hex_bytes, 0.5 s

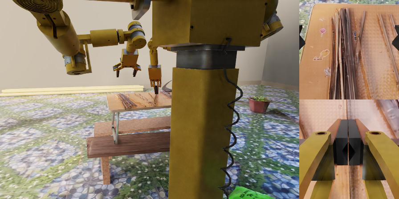R 53 251 1258, 9 86 50, 99 -1 -17, 1. L -151 116 1081, -23 65 73, 96 0 30, 91. Camera 272, 0 24 97, 100 0 0

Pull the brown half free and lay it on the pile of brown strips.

8527B97188228097F7FFF7B69458647F58AC81B928
